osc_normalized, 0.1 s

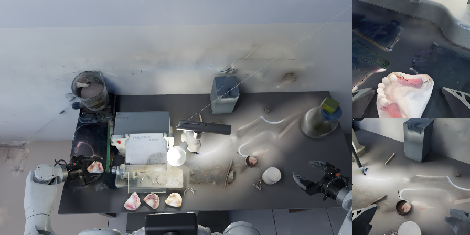R 260 -504 298, 69 41 -59, 50 -87 -1, 79. L 358 385 21, 32 -64 -70, -90 -44 0, 78. Camera 32 -14 1251, 44 -1 -90, -2 -100 0

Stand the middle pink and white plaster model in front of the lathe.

[0.000, 0.000, 0.000, 0.000, 0.000, 0.000, -1.00, 0.003, 0.001, -0.018, 0.000, 0.000, 0.000, -0.90]
